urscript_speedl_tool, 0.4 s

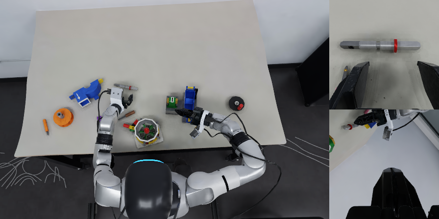R 46 874 308, -92 19 35, -38 -70 -61, 0. L -187 1022 441, 24 53 81, 97 -7 -23, 56. Camera 1051, -1 94 34, 100 1 0

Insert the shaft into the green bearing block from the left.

speedl(in_tool([0.000, 0.000, 0.000, 0.00, 0.00, 0.00]), a=5) # right
rq_move(255) # right
speedl(in_tool([0.001, 0.003, 0.001, 0.01, -0.01, -0.01]), a=5) # left
rq_move(82) # left
